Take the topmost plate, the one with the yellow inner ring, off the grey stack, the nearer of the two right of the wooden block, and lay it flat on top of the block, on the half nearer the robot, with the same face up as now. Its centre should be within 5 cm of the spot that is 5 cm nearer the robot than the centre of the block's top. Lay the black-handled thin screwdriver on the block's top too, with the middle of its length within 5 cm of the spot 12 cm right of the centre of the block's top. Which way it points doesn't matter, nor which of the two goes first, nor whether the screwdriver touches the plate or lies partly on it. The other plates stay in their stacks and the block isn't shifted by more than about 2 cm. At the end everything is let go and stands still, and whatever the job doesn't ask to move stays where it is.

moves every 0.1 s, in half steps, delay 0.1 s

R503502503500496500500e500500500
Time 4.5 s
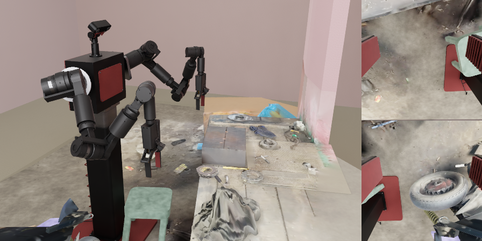C520 R470683591503600498464500407087e416652584 L531683807500600496463497407087e504656847

R519502512501488497500e505498502
R534504523502476495500e508496504
R550508537506466493500e513494506
R560514550508456493500e515492507
R568516566509448490500e517490506
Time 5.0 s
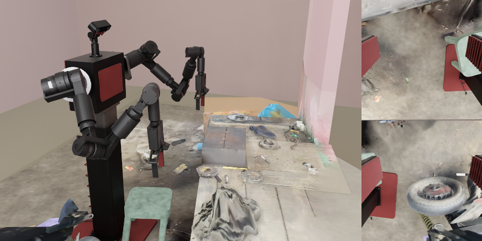C520 R476685597505600503484503401087e418651585 L531683807500600496464497407087e504656847

R573518580508442488500e520488507
R572522590510438488500e521486509
R572524601512434487500e522484509
R569526609514434486500e522482509
R564526613515436484500e522482509
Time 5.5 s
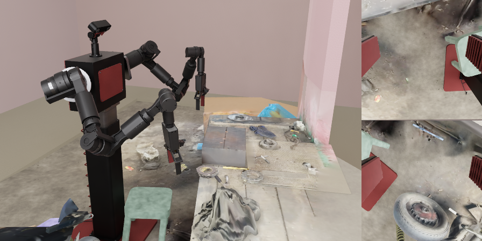C520 R493692620510598518541512410087e422648587 L531683807500600496463497407087e504656847

R557526613514436482500e522482507
R552528611514440480500e522480507
R546528605514446480500e521478505
R540528596512450481500e521478505
R539528586509454479500e522476507
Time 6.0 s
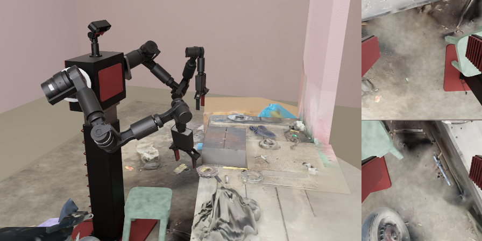C520 R506700648510593536585511448087e427644588 L531683807500600496463497407087e504656847

R538528571509460479500e519478506
R535528559507464480500e517478504
R533528547504470482500e516480503
R531524537504476482500e514482503
R528518528503480484500e511484500
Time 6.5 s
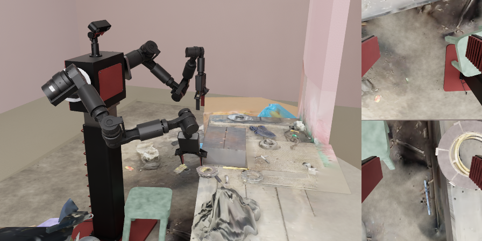C520 R514708664512588547598498480087e431639589 L531683807500600496463497407087e504656847

R523516517501486487500e509486501
R519510512500490489500e507490502
R513504506500494494500e505494502
R508498505e505496502
R508496504
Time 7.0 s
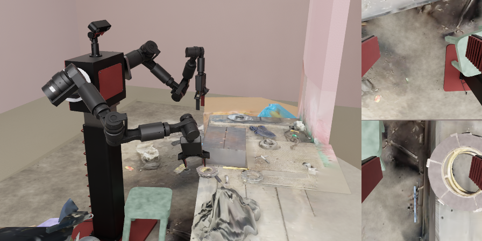C520 R517712667514586549599490489087e432636588 L531683807500600496463497407087e504656847

R508494504
R505494502
R505494502
R505496502
R503496503
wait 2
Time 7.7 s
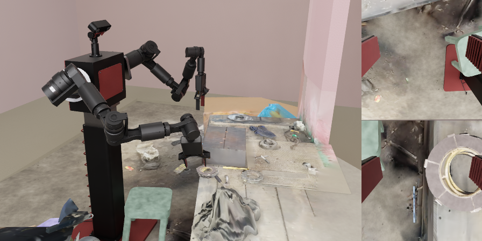C520 R518712667514586549599490489087e432636589 L531683807500600496463497407087e504656847

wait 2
R502502499500498500460
R504504500500498500460
R507504502500498500460
R505504502500498500472
R504502500500498500492
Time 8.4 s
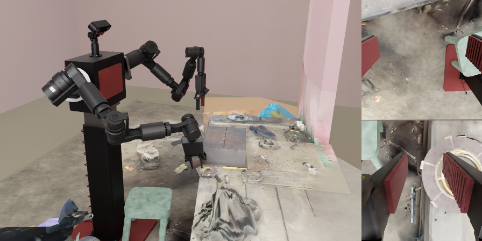C520 R519712667514586549599489491034e433636590 L531683807500600496463497407087e504656847

R504502500
hold
R500502500
R500504500
R500506500
R500506500
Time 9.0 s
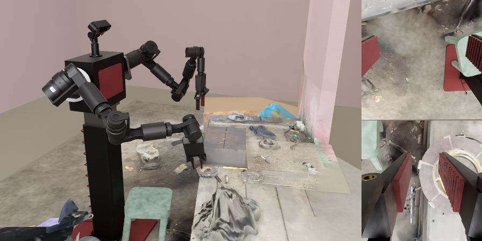C520 R520713667514586549599489492029e434636591 L531683807500600496463497407087e504656847

R500504500
R500504500500498500500
R500506500
R501506502
hold
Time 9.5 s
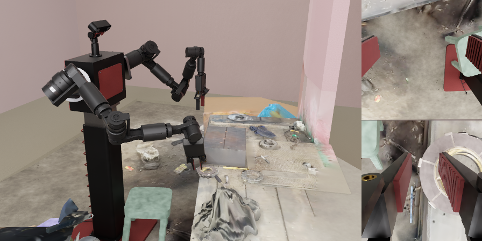C520 R520714667513586549599489493029e434636591 L531683807500600496463497407087e504656847

hold
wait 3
R500500500500500500494
R500500500500500500494
R500500500500500500489
R500500500500500500489
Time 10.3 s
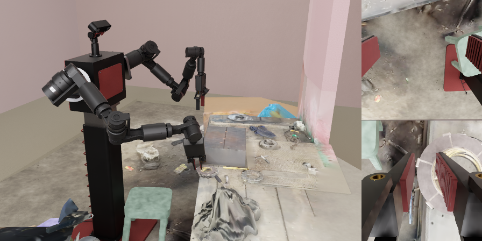C520 R521714667514586549599488493022e434636591 L531683807500600496463497407087e504656847

R499500498500500500489
R499500498500500500491
R500502500500500500494
R500502500500500500494
R499490498500500500504
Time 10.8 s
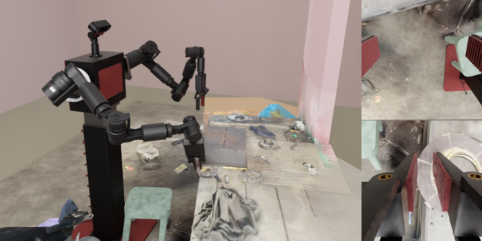C520 R521714667514586550599488493017e434636591 L531683807500600496463497407087e504656847

R500478500
R502450499500512500500
R504424500500526500500
R505414502499528498500
R505414507499528496500
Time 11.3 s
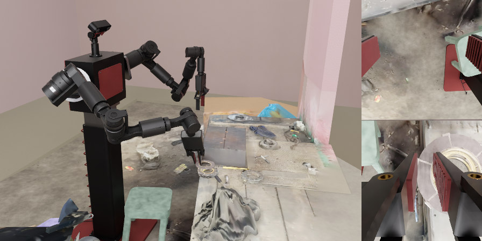C520 R520703667518586547597491479017e433633587 L531683807500600496463497407087e504656847

R512422526499528496500
R518430542499528496500
R512458532499514496500
R505484513
hold
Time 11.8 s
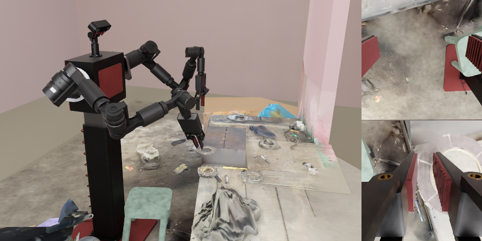C520 R523688673529586542591489460017e435628586 L531683807500600496463497407087e504656847

hold
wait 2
R512498508502502499500e505502509
R539494530504506499500e520508535
R573488562507512495500e538514571
R592486598509516495500e550516605
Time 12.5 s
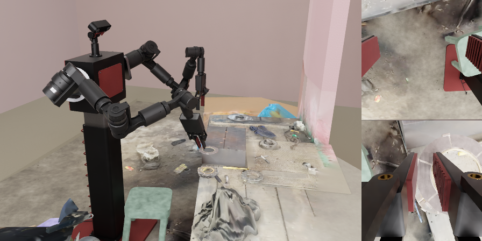C520 R528688677531586541589488457017e438629592 L531683807500600496463497407087e504656847

R592488626507516497500e554512633
R578494650506514500500e552502656
R553502668503510501500e541492666
R523510675499506503500e527482667
R496516670497504503500e512476658
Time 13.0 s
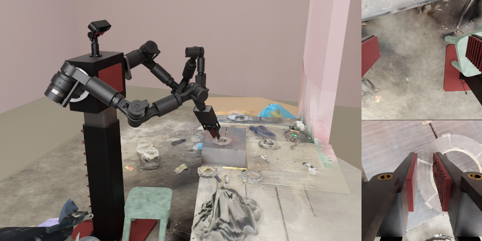C520 R547688709538584540582489445017e449630626 L531683807500600496463497407087e504656847

R477518648493500505500e500474637
R468516614493496503500e493476607
R474508574e494484564
R489504532e497494527
R498500507
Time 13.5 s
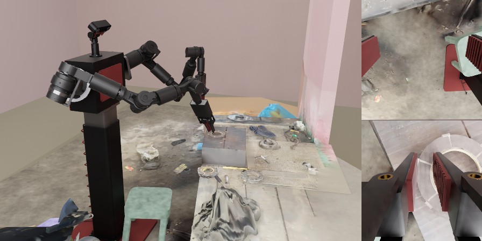C520 R543691738536586536583489445017e450625652 L531683807500600496463497407087e504656847

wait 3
R500502500
R500504500
R500504500
R500506500
R500506500
R500506500
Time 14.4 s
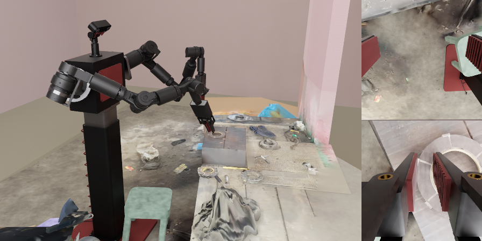C520 R543692738536586536583489445017e450625653 L531683807500600496463497407087e504656847

R500506500e503490497
R500506500e505490496
R501504497
R499504498
hold
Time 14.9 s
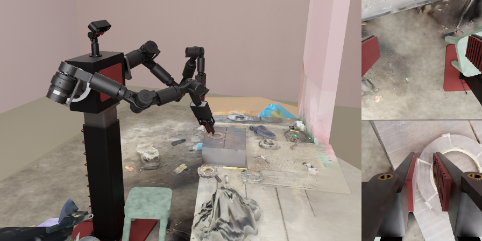C520 R543694738536586536583488445017e450625652 L531683807500600496463497407087e504656847

hold
hold
hold
hold
R501500502498500501520
R500498500498500501520
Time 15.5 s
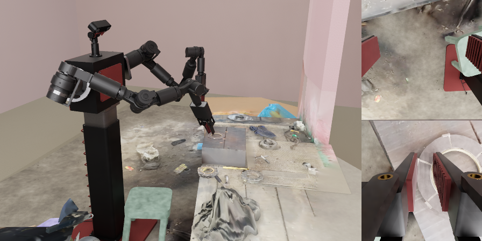C520 R543694738536586536583489445018e450625652 L531683807500600496463497407087e504656847

R499488498500500500517
R500480496
R502458471503516501500
R502440448505532502500
R504438432504534500500
